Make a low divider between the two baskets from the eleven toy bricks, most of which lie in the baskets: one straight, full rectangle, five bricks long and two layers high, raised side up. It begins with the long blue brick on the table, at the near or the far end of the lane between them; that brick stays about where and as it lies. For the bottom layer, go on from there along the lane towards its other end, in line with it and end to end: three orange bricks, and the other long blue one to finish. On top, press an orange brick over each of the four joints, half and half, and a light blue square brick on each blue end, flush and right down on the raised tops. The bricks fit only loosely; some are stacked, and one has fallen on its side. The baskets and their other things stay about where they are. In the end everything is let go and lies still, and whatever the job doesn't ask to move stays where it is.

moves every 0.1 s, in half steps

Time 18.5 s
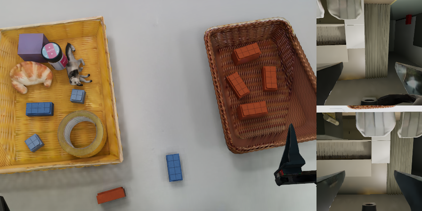C575 R565628275497523597400499497084 L434615248485514598401499484084

R500494500492500499467 L501492504492502499470
R498488502486498496467 L505482507486502498470
R497476508477496493479 L508466519478504499482
R494470511471496492500 L508462531470506500500
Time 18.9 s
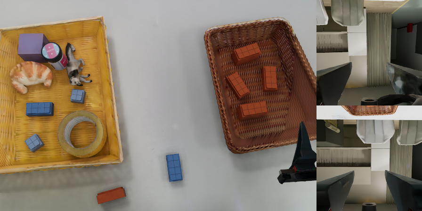C575 R565626276497534594400500496051 L435611251487526596401499487055

R491470521465494491500 L508466549464506499500
R490474527461494489500 L510472562460508499500
R495484520475496493500 L507486543474506501500
R495492522477496493500 L506498545476506501500
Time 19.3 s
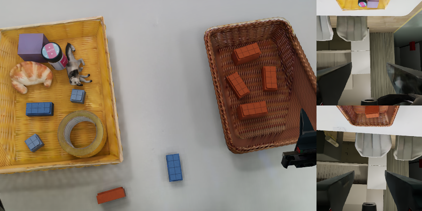C575 R563622280496553585400504493051 L437607261491546588400497491055

R494496529473494492500 L509506558472508500500
R494490531475494493500 L508502562474508501500
R492494531477494493500 L508510560476506501500
R491502535475494493500 L508520564474506501500
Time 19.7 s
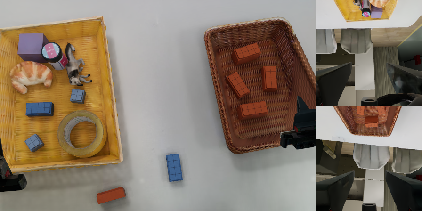C575 R562622286496566575401507489051 L438609272494560579400497495055

R491504539473494492500 L509526570472506500500
R495500524483496494500 L507518543482506502500
R493506525483494494500 L507526539484506502500
R492512533479494493500 L508536549480506501500
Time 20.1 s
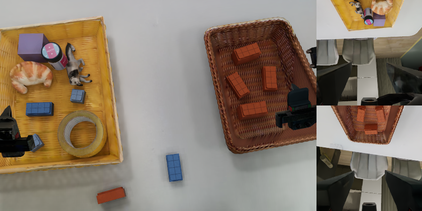C575 R561624292497576565402509485051 L440613282496570571400496499055

R488516543475492493500 L510546562476506499500
R492510527482494496500 L507532539484504500500
R492518527482494496500 L510536536484506500500
R490526533478494495500 L510546544482506502500
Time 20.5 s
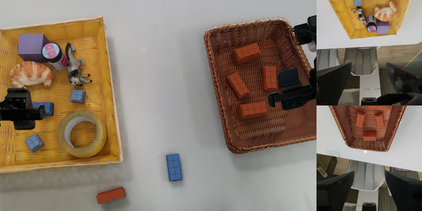C575 R560627298497584554403510480051 L441620291498578562400497502055

R487532541473492492500 L512560550478506501500
R490522527480494495500 L508542531484504500500
R491528525480494495500 L506544529486504500500
R490538529478494495500 L510554536484506500500
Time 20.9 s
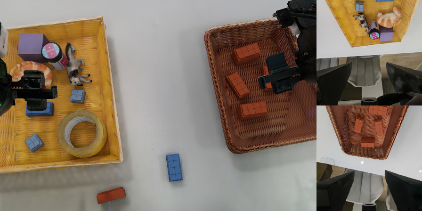C575 R559633304498591542404510475051 L443629299500584554400497504055

R487548537473492492500 L513572538478506501500
R491534523481494493500 L509550523484506500500
R491538519480492495500 L510552519486504500500
R489550523476492495500 L509562523484504500500
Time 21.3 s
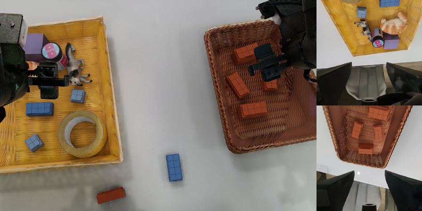C575 R557640310500595530405510470051 L445639304501589546400497507055

R486564526472492494500 L513578526480506501500
R488546515478494495500 L508556515486504500500
R491548511480492495500 L509556511486504500500
R490560515476492495500 L508566515484504500500
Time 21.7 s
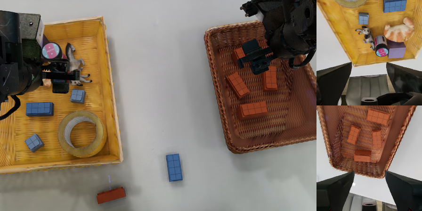C575 R556650314502598518406508465051 L446649308502593538400498509055

R488578515471490494500 L512584514480506501500
R491554505478494495500 L509562505486506500500
R492554499480494495500 L508560503488506500500
R492564501478492495500 L507568505486504500500
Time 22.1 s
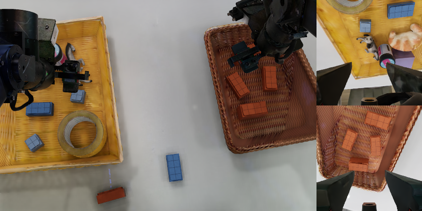C575 R554661317504600506408506461051 L448661311502595530401499511055

R490582499472490494500 L510586501482504500500
R493558493478494497500 L509564495484504500500
R493554491480494497500 L509560495486504500500
R493556493482494498500 L508562497488504500500
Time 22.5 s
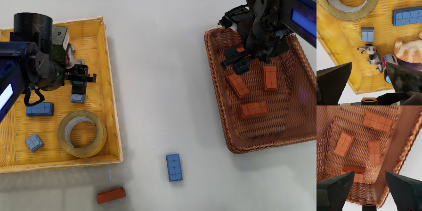C575 R553672318506600495410503457051 L450672312502597523401499513055

R494564487480494495500 L507570491486504500500
R494544485484496498500 L505550491490504501500
R495534489488496498500 L503540494492504501500
R495532489490496499500 L503536494494502499500
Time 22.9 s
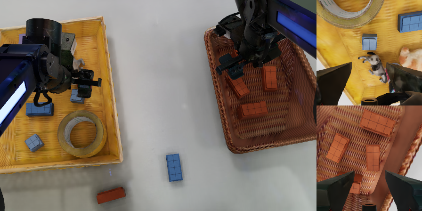C575 R553680317507599489411502455051 L450680311502598519401500514055

R498534488490498499500 L501540490492502499500
R496530487492498499500 L503534490494502499500
R497524492494498499500 L503530494
R497518494494498499500 L501522494
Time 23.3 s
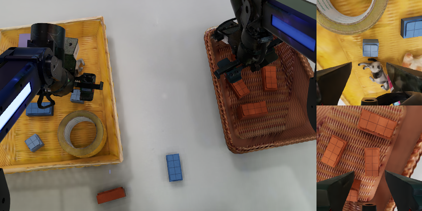C575 R553684316508599486411501455051 L451684311503599517401500514055

R497518494 L501522494
R497520492 L501524494
R497522490 L501530492
R497520492 L501528492
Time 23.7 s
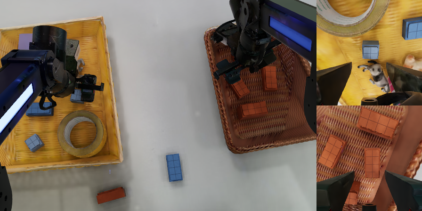C575 R553686316508599486411501455051 L451686311503599517401500515055

R497514492 L501520494
R497512492 L501514494
R497510492 L501512496
R497510492 L501512494
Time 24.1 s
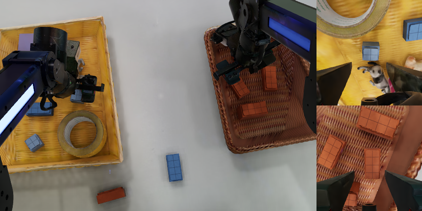C575 R553687316508599486411501455051 L451687311503599517401500515055

R497508492 L501512494
R497508492 L501512494
R497506492 L501508494
R499502494 L501504496
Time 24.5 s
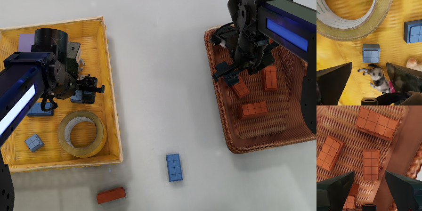C575 R552688315508598485411500454051 L451688310503599516401500515055

hold
hold
hold
R501506496 L498516498
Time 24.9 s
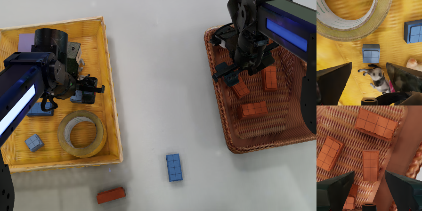C575 R552688315508598484411500454051 L451689310503599516401500515055

R499510492 L497528496
R499520492 L496534498
R499524496 L496528501
R500520500 L498520502
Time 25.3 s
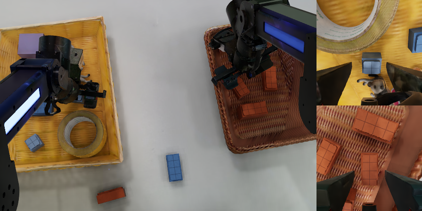C575 R552691314508598484411500454051 L451694309503599515401501516055

R500518500 L498512504
R500516500 L497508506
R500518500 L498508504
R500514502 L498506504
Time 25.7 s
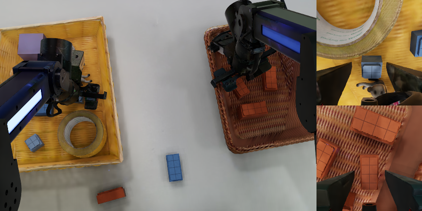C575 R552694314508598483411500454051 L451696309503599515401501516055

R500514502 L498504504500500500485
R499512504 L498502504500500500485
R499508504502500500489 L498500502500500500460
R499504504502500500489 L498498502500500500460
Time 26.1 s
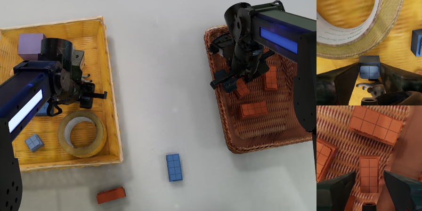C575 R552696314508598483411500454044 L451697309503599515401501516031

R500502502502500500460 L496500501500498500470
R500502502502500500460 L496500501500498500470
R500502502500500500470 L498500500500498500470
R500502502500500500470
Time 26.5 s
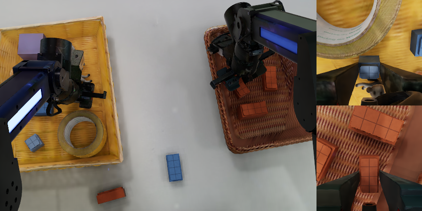C575 R552696314508598484411500454031 L451697309503599515401501516031

R500502500500500500470
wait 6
R500480500
R500458500
R494422497
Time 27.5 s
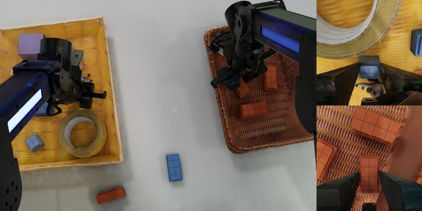C575 R552692314508598483411500454031 L451697309503599515401501516031

R487396494502502500490
R466412480500508500490
R450440465498514500490
R439458456496516499490
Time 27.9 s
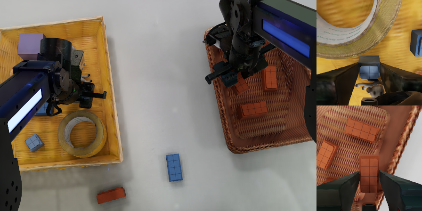C575 R546679310509598484410501457031 L451697309503599515401501516031

R459470473498512502490
R459478476500514500490
R452486468500518500490
R433488459502520500490
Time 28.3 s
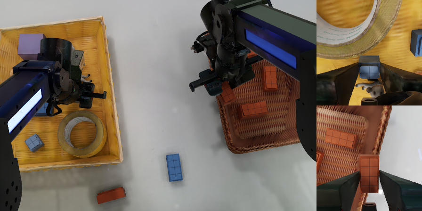C575 R537677303508598482407501464031 L451697309503599515401501516031

R449488475502514502490
R454494478502516500490
R449498473502518500490
R432502463502520500490
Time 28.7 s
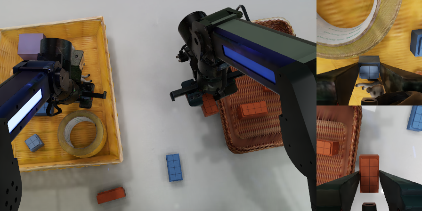C575 R527678297506598482404501472031 L451697309503599515401501516031

R451498475502514502490
R456504478502516500490
R453514476504518501490
R438522466502518500490
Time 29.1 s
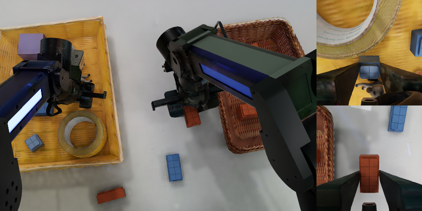C575 R517680292504598482402501480031 L451697309503599515401501516031

R455514476500514500490
R466526481500514500490
R470538484502512500490
R466544481502510500490
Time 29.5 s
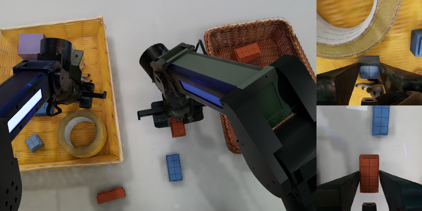C575 R510687287503598482401500486031 L451697309503599515401501516031

R475540487500508500490
R488534496500506500490
R496530501
R493518505
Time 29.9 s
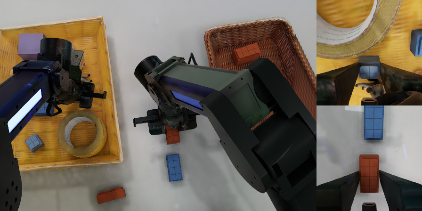C575 R508694285503598481401501489031 L451697309503599515401501516031

R494508497
R497502492
R500502488
R499498492
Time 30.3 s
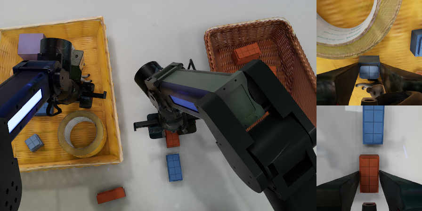C575 R508696283503598481401501489031 L451697309503599515401501516031

R497496492
R497494490
R497492494
R496490499
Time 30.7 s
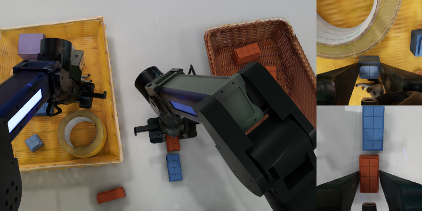C575 R508697281503598481401501489031 L451697309503599515401501516031

R496490503
R498490504
R498492504
R498492504
R498494502
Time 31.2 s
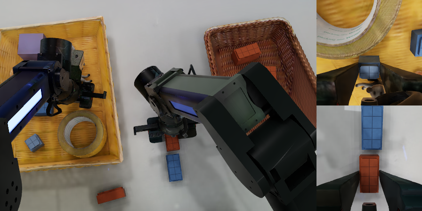C575 R508696281502598482401500489031 L451697309503599515401501516031

R500496502
hold
hold
hold
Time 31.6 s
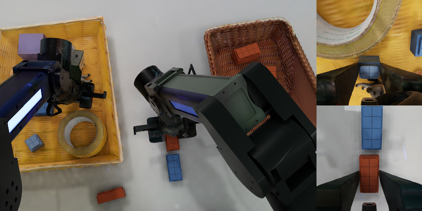C575 R508696281502598482401500489031 L451697309503599515401501516031

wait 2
R498500498502502500490
R499500494
R499502492
R499504490
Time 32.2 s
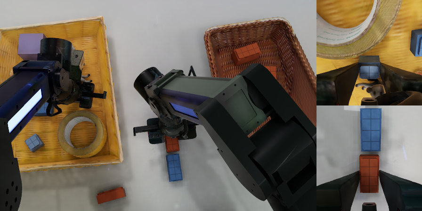C575 R508696280502598482400500490031 L451697309503599515401501516031

R499502492
R497502494
R499502496
R499504496
